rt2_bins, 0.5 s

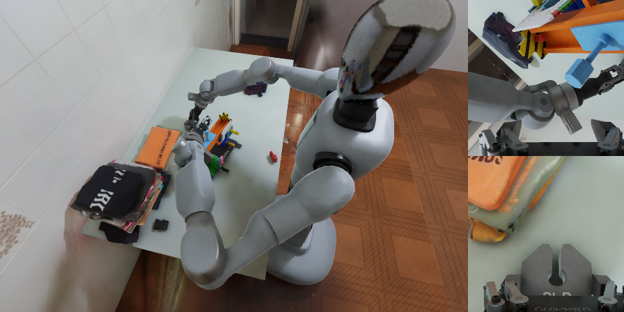R 749 -224 12, 40 29 -87, 59 -81 1, 70. L 527 -45 316, 32 -86 -41, 61 52 -60, 77. Camera 134 540 1041, 21 -53 -82, -93 -38 0

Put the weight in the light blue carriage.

0 125 129 159 130 128 133 180 136 162 131 100 153 174 59
